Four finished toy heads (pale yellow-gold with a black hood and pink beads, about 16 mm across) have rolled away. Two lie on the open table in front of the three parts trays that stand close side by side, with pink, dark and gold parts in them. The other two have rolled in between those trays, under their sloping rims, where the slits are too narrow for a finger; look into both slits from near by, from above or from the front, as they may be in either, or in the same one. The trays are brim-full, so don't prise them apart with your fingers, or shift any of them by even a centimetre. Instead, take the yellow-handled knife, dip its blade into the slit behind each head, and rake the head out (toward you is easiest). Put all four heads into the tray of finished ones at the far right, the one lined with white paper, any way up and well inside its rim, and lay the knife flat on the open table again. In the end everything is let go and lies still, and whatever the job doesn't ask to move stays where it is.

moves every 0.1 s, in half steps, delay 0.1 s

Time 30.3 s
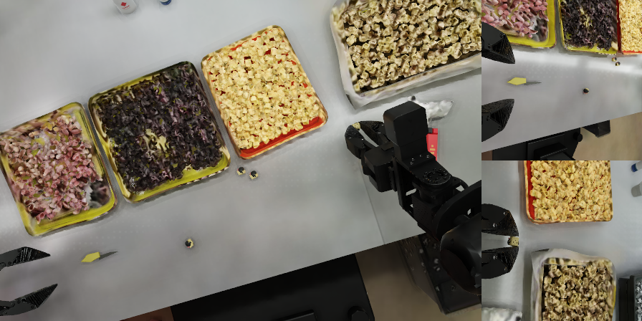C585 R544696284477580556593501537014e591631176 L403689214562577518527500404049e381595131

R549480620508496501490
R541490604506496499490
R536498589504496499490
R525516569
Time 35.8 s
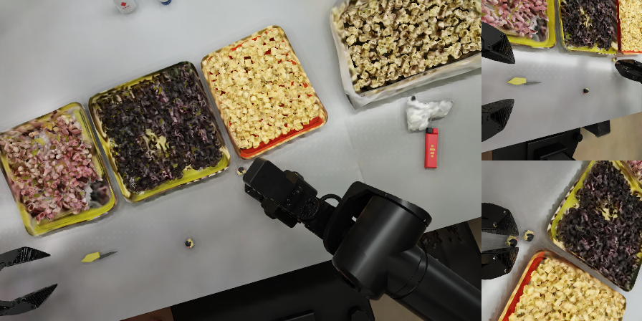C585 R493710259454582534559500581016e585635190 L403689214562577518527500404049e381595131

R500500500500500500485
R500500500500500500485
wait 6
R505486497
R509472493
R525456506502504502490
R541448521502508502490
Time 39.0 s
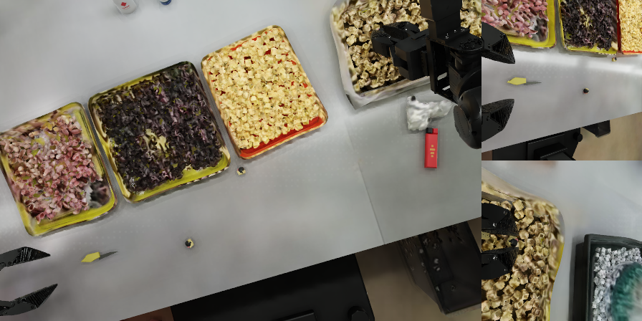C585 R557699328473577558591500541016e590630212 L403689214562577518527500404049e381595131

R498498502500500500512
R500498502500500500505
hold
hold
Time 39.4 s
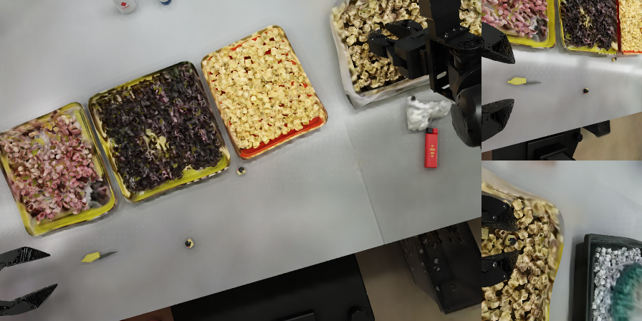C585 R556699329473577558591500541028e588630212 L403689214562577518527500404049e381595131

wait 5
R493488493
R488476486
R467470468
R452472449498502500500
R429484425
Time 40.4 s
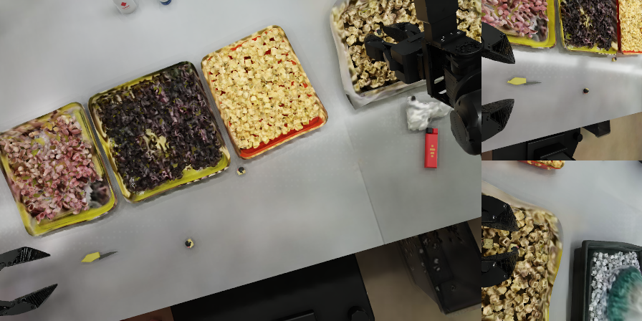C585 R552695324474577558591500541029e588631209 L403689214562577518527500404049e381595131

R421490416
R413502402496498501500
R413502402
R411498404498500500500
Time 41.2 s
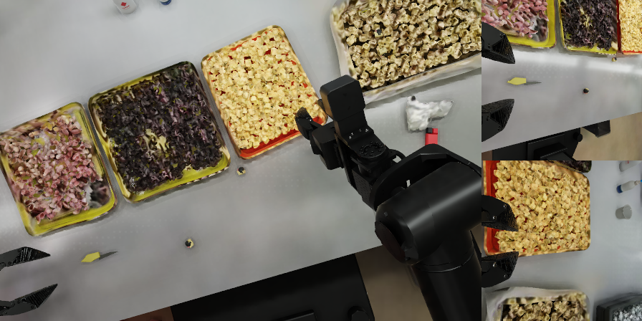C585 R520693288477580556592499540029e572639184 L403689214562577518527500404049e381595131

R409500404496498501500e476496447
R411514404
R406522405
R420538420496498499500
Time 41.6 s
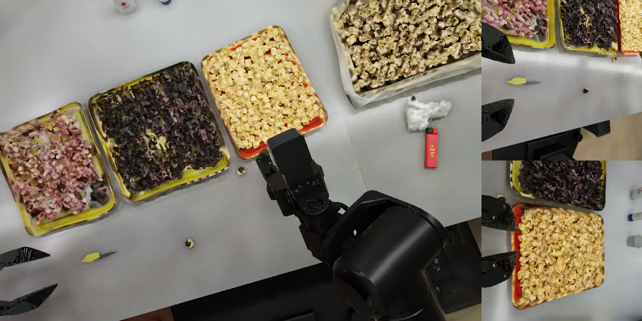C585 R502694269477580555592499540029e565639174 L403689214562577518527500404049e381595131

R432546436e494498489
R452536458e509500506
R470528471
R486512489
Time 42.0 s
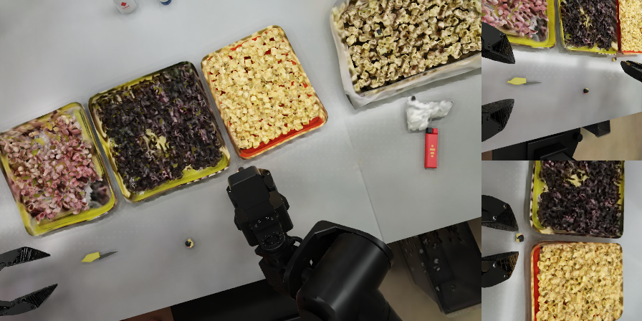C585 R490702258477582553592500540029e564638170 L403689214562577518527500404049e381595131

R495504495
hold
hold
R499510508
R498522514
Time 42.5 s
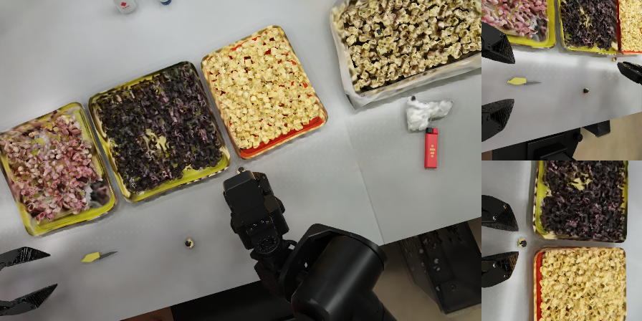C585 R489703257477582553591500541029e564639170 L403689214562577518527500404049e381595131

R495526515
R497526518e515508541
R495520517e521506546
R499516518
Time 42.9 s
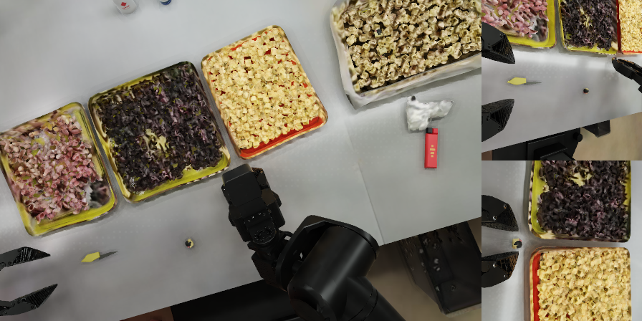C585 R488708260477582553592500540029e564639174 L403689214562577518527500404049e381595131

R494506509500500500471
R498502502498500500471
R498500500498500502480e505500509
R500500502500502502486e507500507
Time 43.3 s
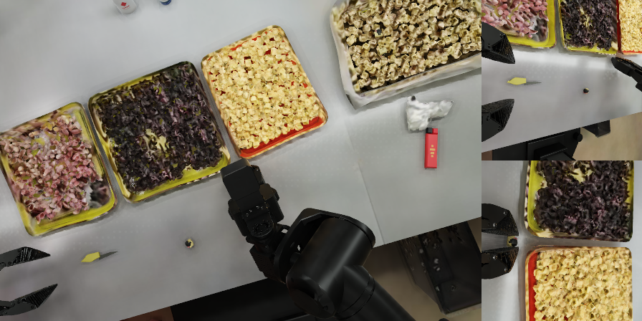C585 R487710262477582552591500541015e565640178 L403689214562577518527500404049e381595131

R504500503502500500486
R498500498500500500486
hold
hold
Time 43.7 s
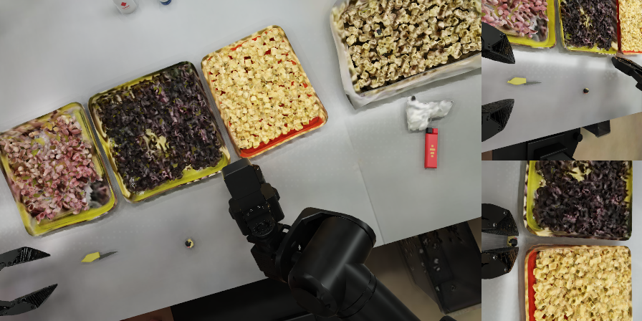C585 R488710262477582553592500540015e566640178 L403689214562577518527500404049e381595131

hold
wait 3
R503486494
R506472489
R524456504
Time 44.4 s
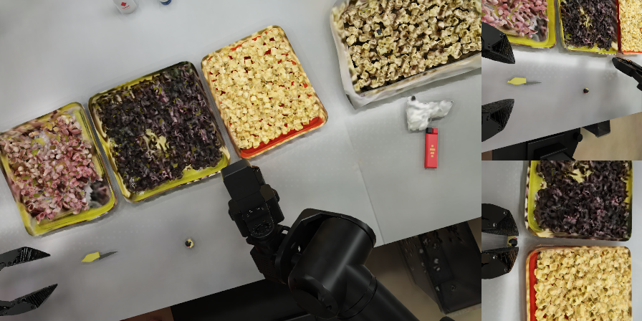C585 R488708261477582552592500540015e567640178 L403689214562577518527500404049e381595131

R540450517e541494519
R576454541504500501490e568488528
R598462555506498499490
R618472556506502499490
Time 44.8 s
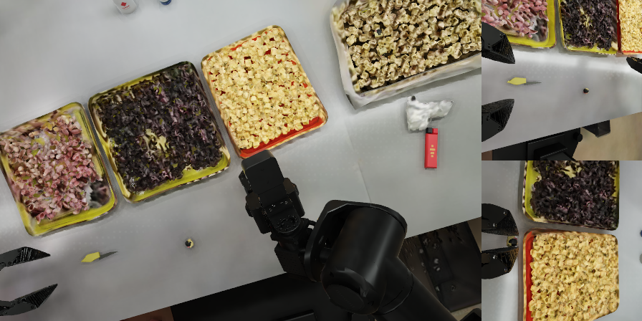C585 R498699265475582552591501541014e576638181 L403689214562577518527500404049e381595131

R622478549
R627484552
R624484557504502499490
R620484569506502499490
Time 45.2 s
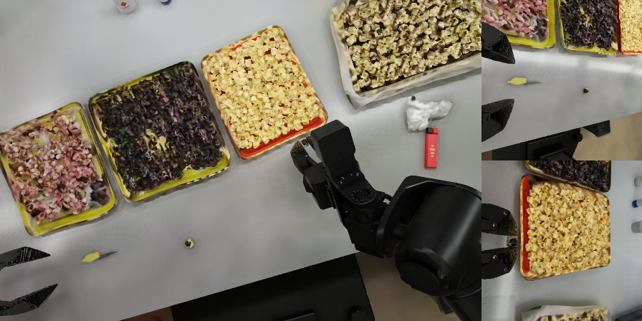C585 R521695275475580554591501541014e591632183 L403689214562577518527500404049e381595131

R618490572504500499490
R607492585
R602494592504502499490
R590490604506502501490e520482548
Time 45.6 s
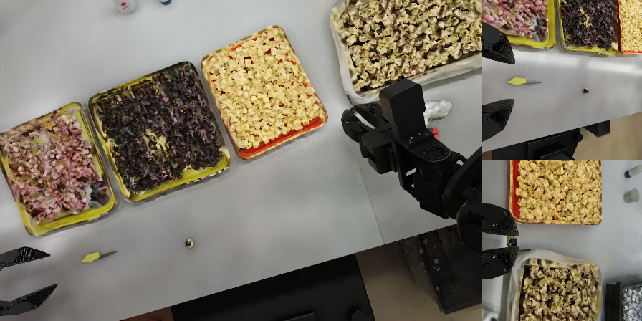C585 R543693291474579555591501541014e603624189 L403689214562577518527500404049e381595131

R588494606e511486557
R571498597504500501490
R561502585
R548520563502500498490
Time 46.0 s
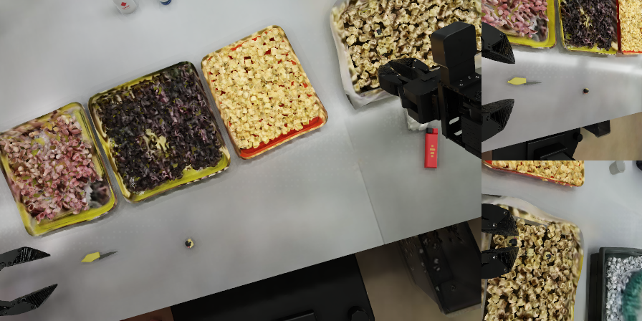C585 R558693310473577557591501541014e606621200 L403689214562577518527500404049e381595131

R541528558
R530530539
R523522530
R511510516502500500516
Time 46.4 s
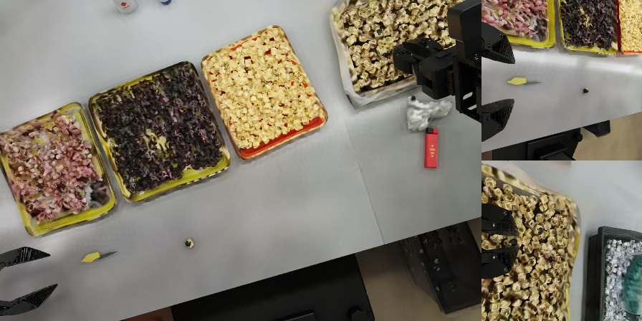C585 R566698320474577558591500541014e605620207 L403689214562577518527500404049e381595131

R505502507502500500516
R500500500500500500513
R502502500500500500505
R500500500
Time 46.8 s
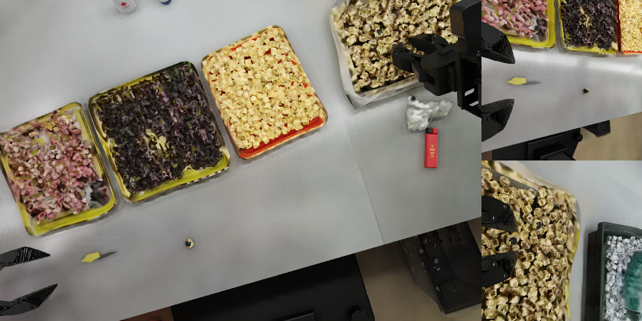C585 R567699322474577558591500541028e605620208 L403689214562577518527500404049e381595131

hold
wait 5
R493490493500496498500
R484478485498492498500
R467476466496486497500
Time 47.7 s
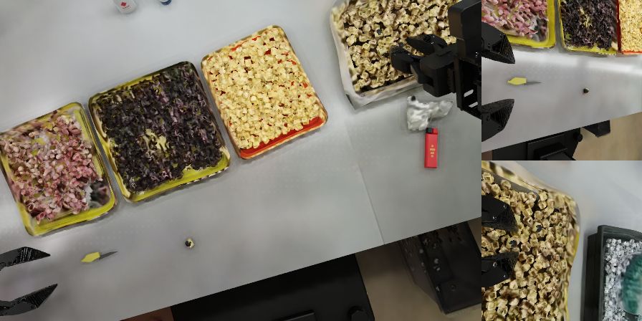C585 R565698320473577558590500543028e605620207 L403689214562577518527500404049e381595131

R451478451498482498500
R429494427497482495500
R419504413495482495500
R406508405494478497500
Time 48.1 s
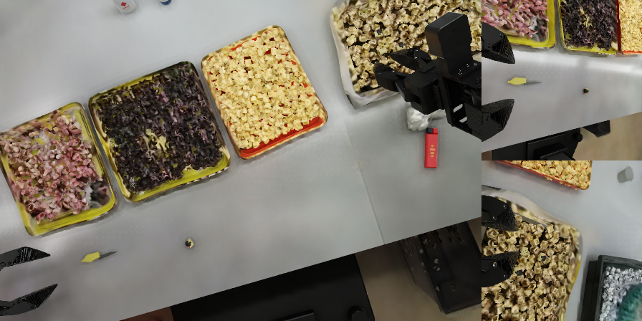C585 R554695309469579553585498553028e608618204 L403689214562577518527500404049e381595131

R408512406494478497500
R406512405496478497500
R408510406497480495500e484520477
R409510404495480495500e479524482
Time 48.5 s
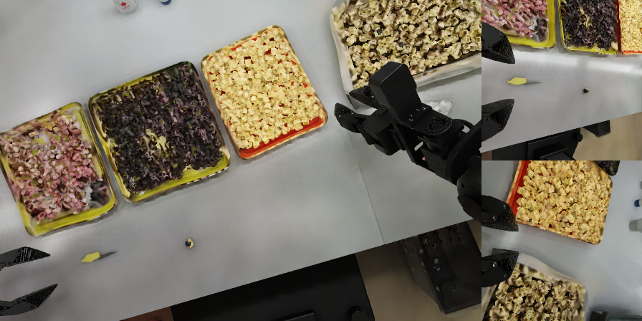C585 R536696291463581546576497565028e607620200 L403689214562577518527500404049e381595131

R404506407494478497500
R406506409496478497500
R405504411496478497500
R406506407496478497500
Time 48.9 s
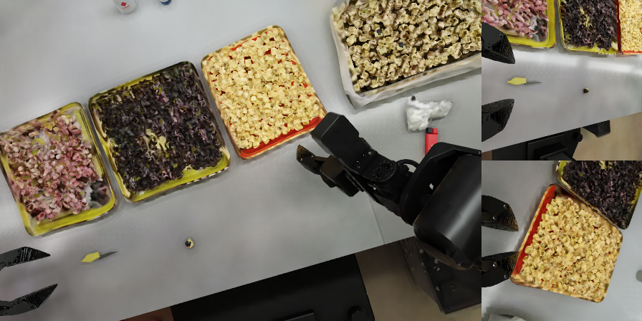C585 R517698272460583538566497575028e602624197 L403689214562577518527500404049e381595131

R405504411496480497500
R406506407494480497500
R403504411496478499500
R405504411496478497500
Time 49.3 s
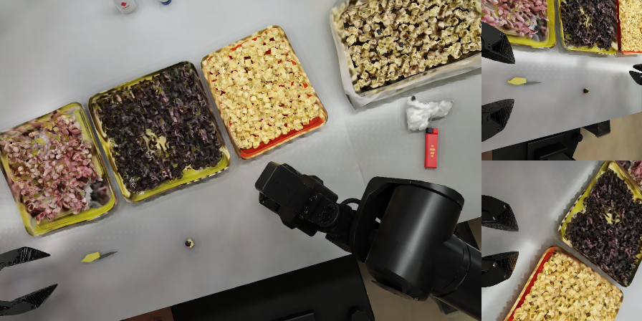C585 R499700253457586529554498584028e593631198 L403689214562577518527500404049e381595131

R408506409497478495500
R403506413496478497500
R407508413496480497500
R415508427498482498500
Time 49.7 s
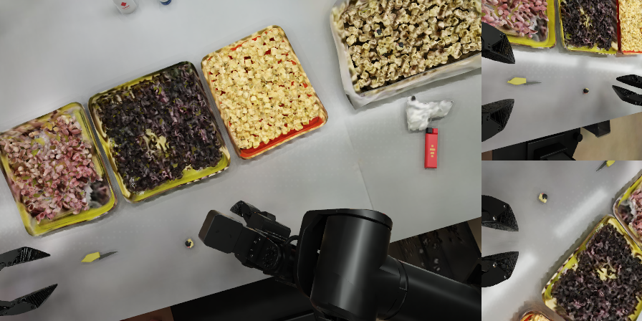C585 R480701235456587521541499591028e580637199 L403689214562577518527500404049e381595131

R423510438498484498500
R446510460498490498500
R464508472498492498500
R486506489
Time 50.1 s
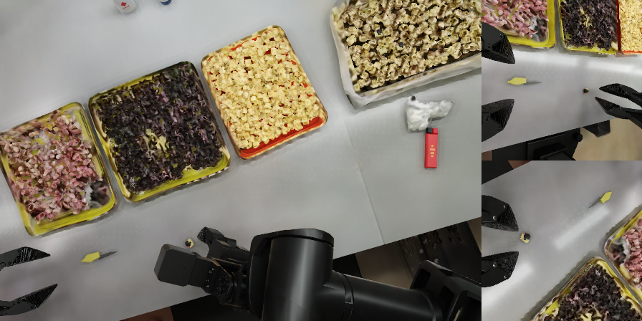C585 R466703224455588515532500595028e568640199 L403689214562577518527500404049e381595131

R496502497
hold
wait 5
R498512502
R491524505
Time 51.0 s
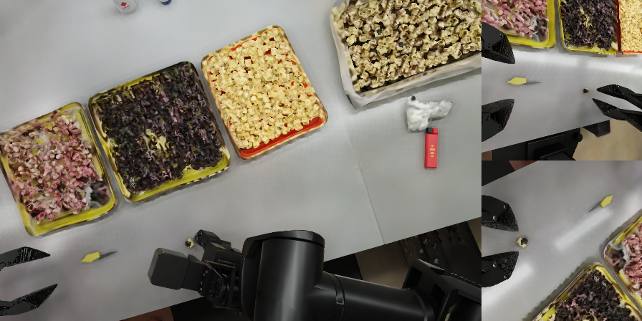C585 R464703223455588515531500595028e566640199 L403689214562577518527500404049e381595131

R489528504
R487526504
R484520501
R484514501e492498521
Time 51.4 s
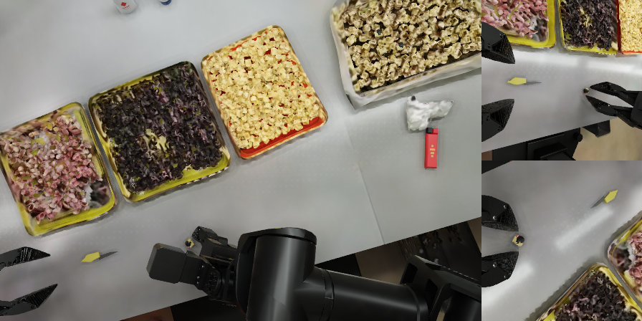C585 R463709224456589515531500595028e565640201 L403689214562577518527500404049e381595131

R489506502500500502471e499496520
R499502504500500500471
R500502500500500500480
R498500498500500500484
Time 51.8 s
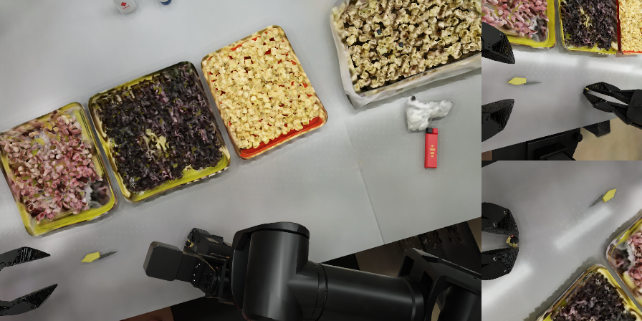C585 R461710225455588515531500595016e565640203 L403689214562577518527500404049e381595131

R500500498500500500484
R500502498498500500484
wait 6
R507486495
R513474494
R520454514501508504490
R531444532503514505490
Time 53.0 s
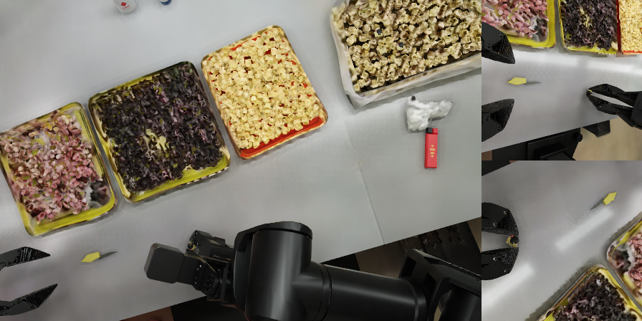C585 R463707224456589514532500595016e566640203 L403689214562577518527500404049e381595131

R552452551505516505490e547492496
R568464564505518505490e566484505
R592480578506520503490
R596484579503520505490
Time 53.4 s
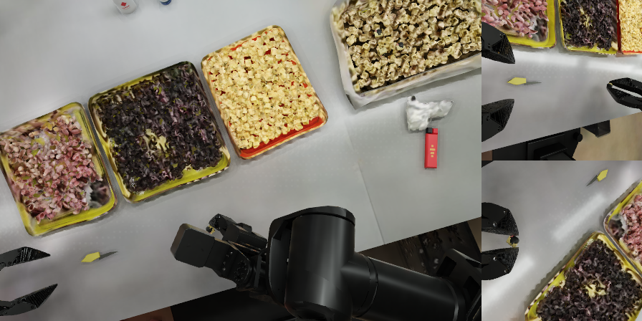C585 R475699234456587521542499591016e576637201 L403689214562577518527500404049e381595131

R602490578504520503490
R602488578506520503490
R603488576505518505490
R603488576504518503490e582446495
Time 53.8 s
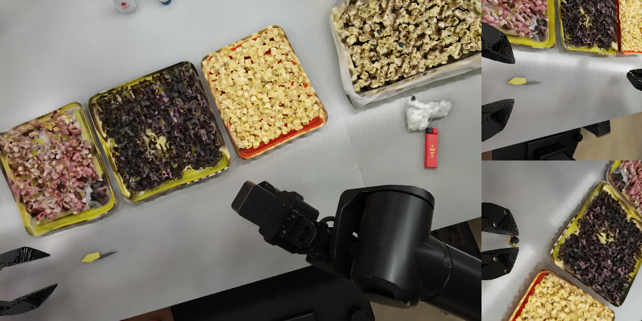C585 R495697250457585529554499584016e594630201 L403689214562577518527500404049e381595131

R605490576504518503490
R604490580506518503490
R606494579504520501490
R600492580504520503490
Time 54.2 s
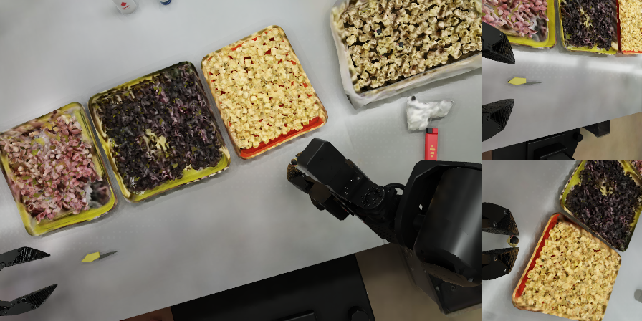C585 R516695266459583537565499576016e608619200 L403689214562577518527500404049e381595131

R597492587506518503490
R596494591506520501490e515482492
R590494594504520503490e502498498
R581492599503520505490
